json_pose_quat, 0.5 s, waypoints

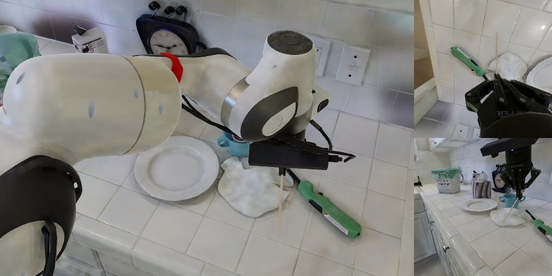R 681 -225 122, 14 -3 -99, -35 93 -8, 5. Camera 103 -372 801, 61 35 -71, 50 -87 0
{"arm": {"position": [0.681, -0.225, 0.122], "rotation": [0.065, -0.180, 0.981, -0.030], "gripper": 0.005}}

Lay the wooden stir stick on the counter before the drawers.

{"arm": {"position": [0.656, -0.276, 0.081], "rotation": [-0.032, -0.127, 0.991, -0.014], "gripper": 0.000}}
